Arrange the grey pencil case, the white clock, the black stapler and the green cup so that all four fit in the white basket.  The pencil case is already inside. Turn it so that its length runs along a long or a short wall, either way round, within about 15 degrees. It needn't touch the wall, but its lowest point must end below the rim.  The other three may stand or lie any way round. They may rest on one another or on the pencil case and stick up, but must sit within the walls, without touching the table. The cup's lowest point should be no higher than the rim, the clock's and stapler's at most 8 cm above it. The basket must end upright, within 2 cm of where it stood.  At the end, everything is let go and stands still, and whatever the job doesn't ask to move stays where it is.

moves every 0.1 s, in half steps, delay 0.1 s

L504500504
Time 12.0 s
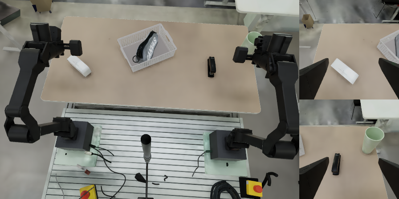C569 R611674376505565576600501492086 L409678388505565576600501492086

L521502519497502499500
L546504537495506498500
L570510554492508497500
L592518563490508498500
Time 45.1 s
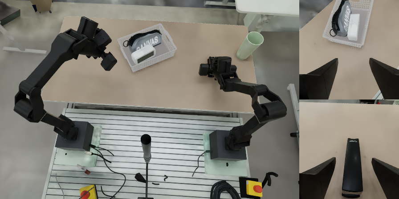C569 R591731394504561579600499495062 L456684379538581545564513424054

R500504504
R498506505
R499506507
R501506506
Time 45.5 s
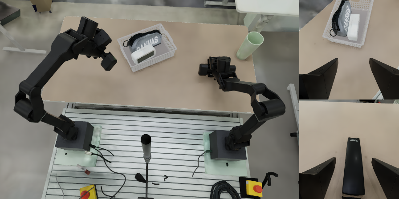C569 R591732394505561579600499495062 L456684379538581545564513424054

R501506506
R501508506
R499506507
R501506506
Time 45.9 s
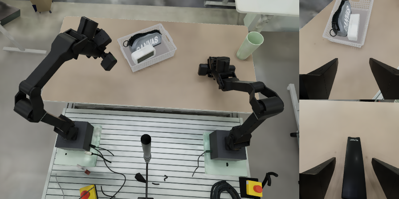C569 R591734395505561579600499495062 L456684379538581545564513424054

R501506506
R499502503503500501492
R499500503502500499492
R500500500500500500485
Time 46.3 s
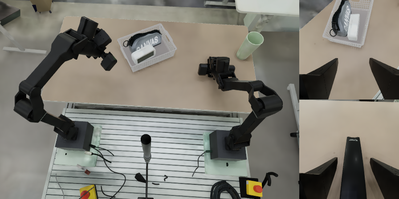C569 R591735396505560580600499495054 L456684379538581545564513424054

R500498500500500500485
R498498501500500500485
R498500501500500500485
R500500500500500500485
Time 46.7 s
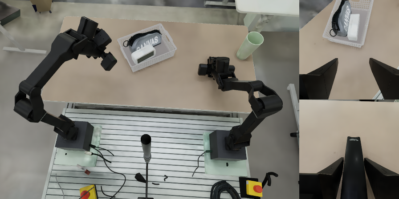C569 R591735396505560580600499495030 L456684379538581545564513424054

R500500500500500500485
R500500500500500500492
R500500500500500500486
R503500501500500500492
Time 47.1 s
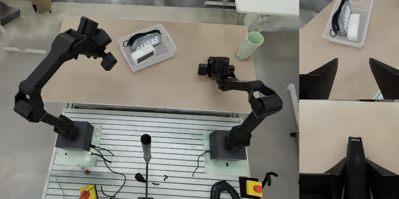C569 R591735396505560580600499495023 L456684379538581545564513424054

R500500500500500500492
R500500500500500500492
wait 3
R500482500
R497462499
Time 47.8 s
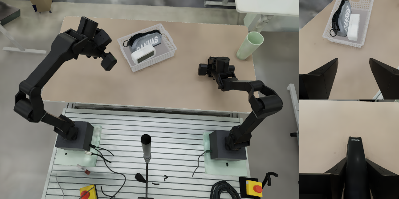C569 R591735396505561579600499495023 L456684379538581545564513424054

R484434504500494500490
R471418505500488500490
R471432505500488500490
R477450503500490500490
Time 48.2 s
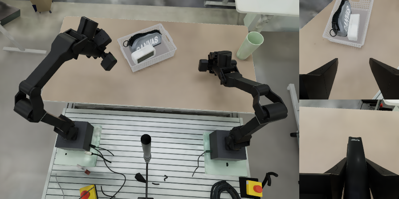C569 R588723397501561579600499499023 L456684379538581545564513424054

R487476502
R494488501
hold
hold
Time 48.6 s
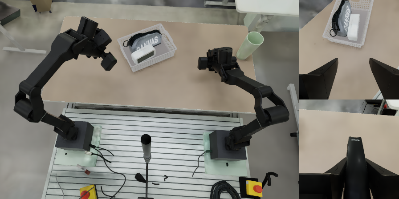C569 R585719397499562579600499503023 L456684379538581545564513424054

R501496502
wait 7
R496500504
R484496513500494500490
R466492522499488498490
R452486533499482498490
R433484540499476498490
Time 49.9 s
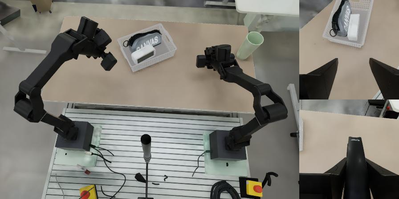C569 R581717400495561579600498508023 L456684379538581545564513424054

R421482547497470499490
R407484547497466499490
R396484546499464498490
R386484544500462500490
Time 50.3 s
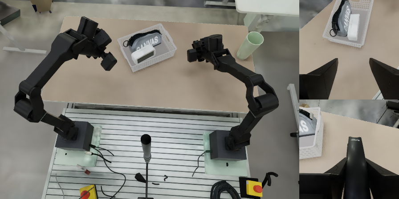C569 R565714409479562575596498529023 L456684379538581545564513424054

R379486539500458500490
R375488532500458500490
R375490523502458499490
R377490513503458501490
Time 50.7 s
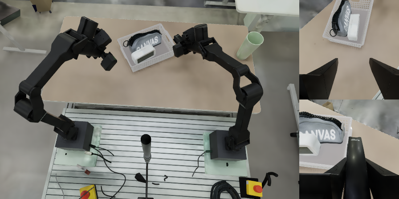C569 R541712417458562566584499554023 L456684379538581545564513424054

R379496505503458501490
R385496498503460501490
R394500489503462501490
R404500483503466501490
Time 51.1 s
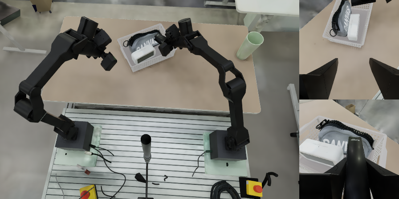C569 R520711418442561554568498574023 L456684379538581545564513424054

R417502482504470503490
R432504481504474503490
R445504481503478501490
R461502486501484502490
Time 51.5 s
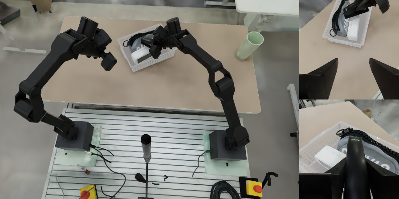C569 R502712414429558540548498588023 L456684379538581545564513424054

R478504491500492500490
R492502497
hold
hold
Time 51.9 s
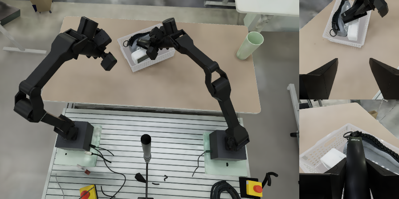C569 R498712412427558537543498590023 L456684379538581545564513424054

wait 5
R501504502
R499508498
R502512499499498498490
R500512500
R500508500
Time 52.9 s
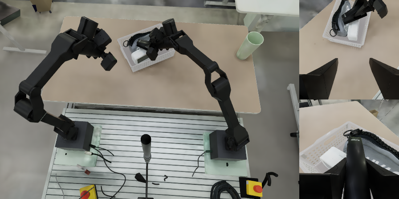C569 R498714412427559536543498590023 L456684379538581545564513424054

R501508502
R501510502
R501508502
R500510500497500499490
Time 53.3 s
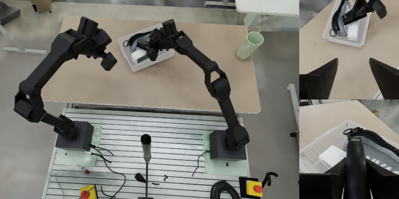C569 R498715413427559536543498590023 L456684379538581545564513424054

R500504500
hold
hold
hold
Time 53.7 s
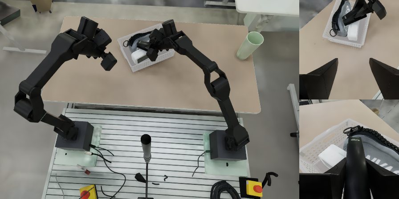C569 R498716413428559535542498591023 L456684379538581545564513424054

hold
R500500500500500500522
R500502500500500500522
R500502500500500500516
hold
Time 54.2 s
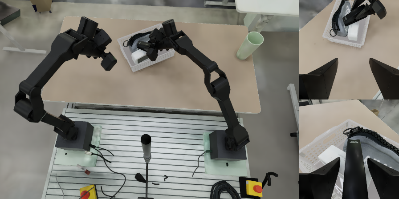C569 R498715413427559535542498591046 L456684379538581545564513424054

R500504500
hold
hold
hold
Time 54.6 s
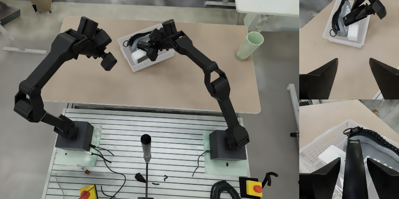C569 R498716413427559535542498591045 L456684379538581545564513424054

R505486497
R512466496503500501500
R525444496503502501507
R538434496503506501507
R541450497501508502505
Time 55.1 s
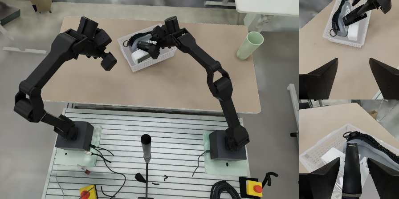C569 R501708412427558537543497590049 L456684379538581545564513424054

R533466499501508502500
R518488500
R506496499
hold
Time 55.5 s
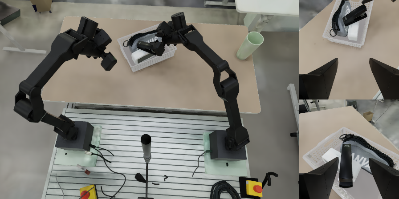C569 R506702412429558540547497588052 L456684379538581545564513424054

hold
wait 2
R513498507499504498500
R553494529497514499500
R612490558497530499500
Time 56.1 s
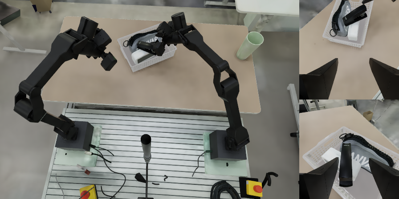C569 R508702413430558541548497588052 L456684379538581545564513424054

R671486577496544500500
R718488581494556501500
R754486569494566501500
R782486548492572502500
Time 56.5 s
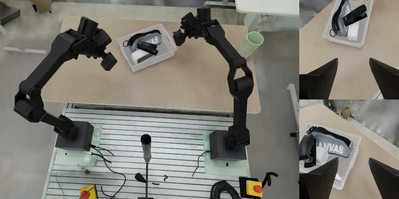C569 R544699427446560559574500567052 L456684379538581545564513424054

R795486521493576504500
R794488488494576505500
R779492458496574504500
R749496435496568504500
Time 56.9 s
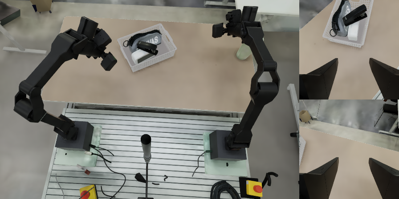C569 R602696430482563576598504521052 L456684379538581545564513424054

R712498422497562504500
R671500422497552504500
R626502434499538503500
R571500458501522502500
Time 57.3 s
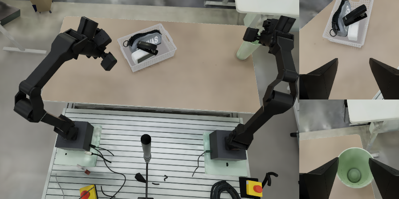C569 R642695416512564576598506480052 L456684379538581545564513424054

R525500483500508500500
R503500496
hold
hold
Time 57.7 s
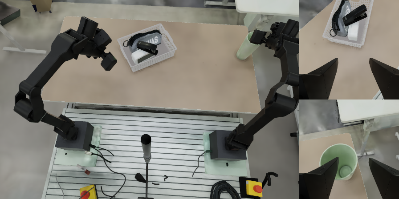C569 R648695412516564575596506474052 L456684379538581545564513424054

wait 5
R505508506
R508516512500502500500
R509518513
R506516512
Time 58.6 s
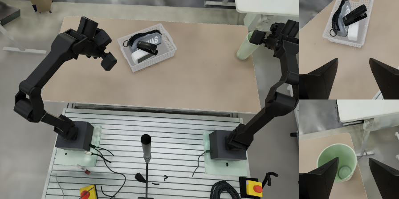C569 R649697413517564575596506474052 L456684379538581545564513424054

R505516511
R505512509
R505512509
R504510507
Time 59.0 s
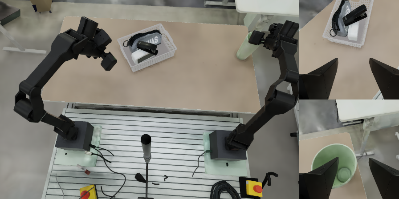C569 R649700415517564575596506473052 L456684379538581545564513424054

R504508507
R504508507
R504508507
R503508505500502500500
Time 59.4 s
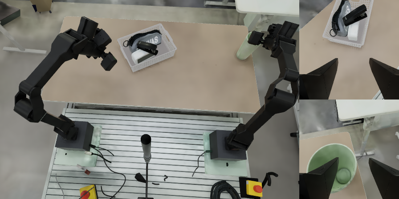C569 R650702417517564575596506473052 L456684379538581545564513424054

R503504505
R502504504
R503504505
R503506505
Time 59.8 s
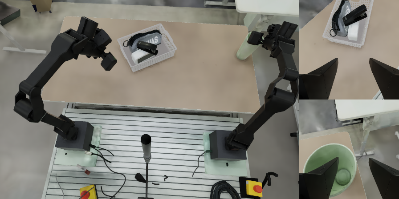C569 R650704417518564575596506472052 L456684379538581545564513424054

R503506505
R503504505
R501506506
R501506506
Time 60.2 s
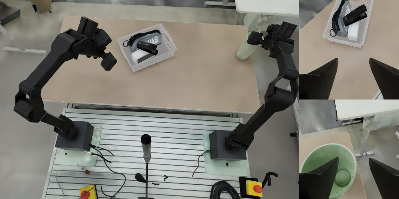C569 R651705418518564575596506472052 L456684379538581545564513424054

R503506505
R502504504503500501492
R501500502503500501492
R500500500500500500485
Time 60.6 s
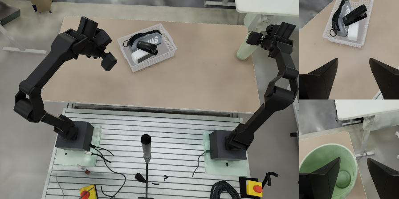C569 R651706419518564575596506472044 L456684379538581545564513424054

R498500501500500500485
R500500500500500500485
R500500500500500500486
R500500500500500500485
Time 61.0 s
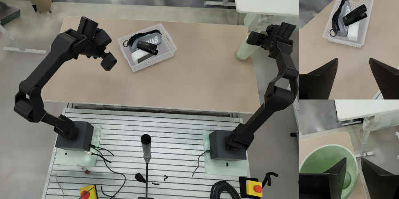C569 R651706419518564575596506472017 L456684379538581545564513424054

R500502500500500500492
R500500500500500500495
R500500500500500500493
R503498501500500500495
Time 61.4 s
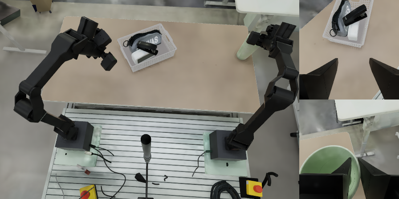C569 R651706419518563575596506472009 L456684379538581545564513424054

R500500500500500500495
hold
hold
hold
hold
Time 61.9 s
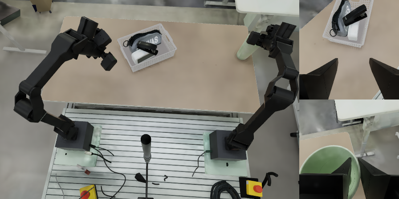C569 R651706419518563575596506472009 L456684379538581545564513424054

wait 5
R498484501
R496466500
R471444501500494500492
R445430501502490499492
R423424503504486498492
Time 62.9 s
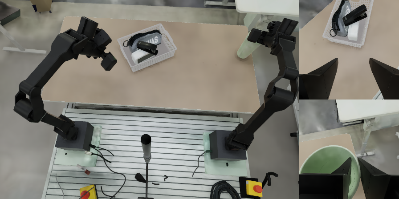C569 R647699419516564575596506474009 L456684379538581545564513424054

R415428505504484500492
R414428503504482500492
R412426504504482500492
R419432503504484498492
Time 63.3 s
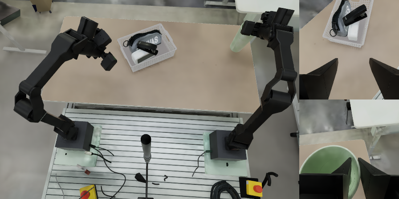C569 R631685420507563578599506486009 L456684379538581545564513424054

R428438503503486501492
R445454503502490499492
R462466501502492499492
R482484500
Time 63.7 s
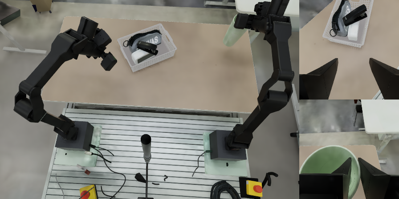C569 R617675421500562579600506495009 L456684379538581545564513424054

R496490500
hold
hold
hold
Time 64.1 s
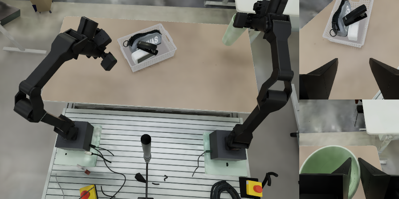C569 R616673421500561579600506496009 L456684379538581545564513424054

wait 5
R479502508500496500492
R421508531503484501492
R340514552506468499492
R270522555507454501492
R226528538507448501492
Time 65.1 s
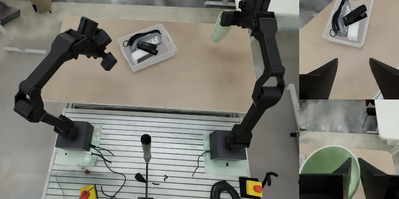C569 R595675428487559580599506511009 L456684379538581545564513424054

R212530511510448502492
R228532485508452503492
R278530469506462504492
R363516473504476503492
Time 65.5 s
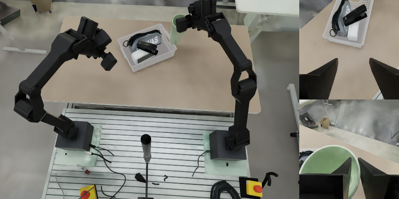C569 R540682428459555573589505546009 L456684379538581545564513424054

R446506487503490501492
R493500499
R503502501
hold
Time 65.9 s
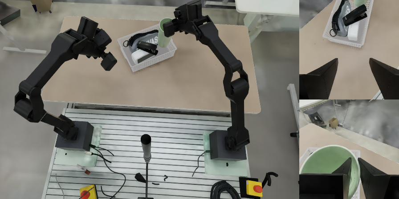C569 R528684426454553571585506552009 L456684379538581545564513424054

hold
hold
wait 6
R499512503497502499492
R498524505494502496492
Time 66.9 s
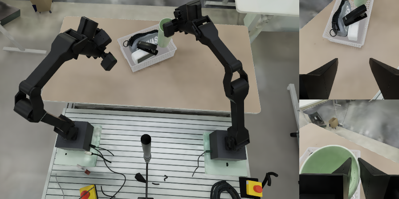C569 R528684426454553571585505552008 L456684379538581545564513424054

R499522507495502498492
R498522505495502498492
R496524506495502498492
R497528508
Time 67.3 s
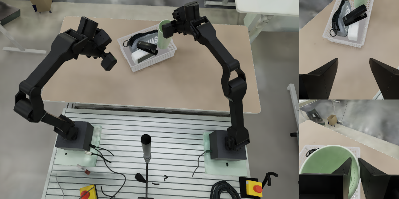C569 R528689427456557569586506550008 L456684379538581545564513424054

R499522507496500497492
R496522506
R497518504497500499492
R497520504495500498492
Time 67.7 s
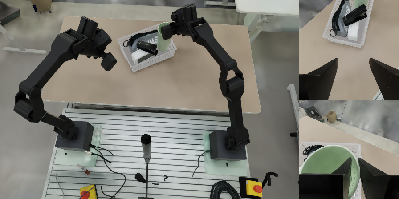C569 R527694428457559568586506550008 L456684379538581545564513424054

R497518504
R497516504
R499510503
R499512503497500499492
